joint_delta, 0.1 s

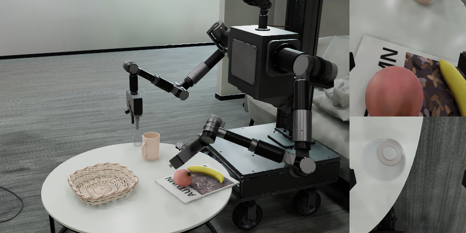R joints 140 -90 -96 -71 6 122 7, 552 -265 109, 0 0 -100, 0 -100 0, 82. L joints -107 -61 115 -107 -75 75 26, 498 239 131, 8 -78 -62, -87 -35 33, 82. Camera 1035 1678 878, -32 -88 -34, -94 34 0

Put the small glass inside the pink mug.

R496499499503500493500460 L500502501500502501501500
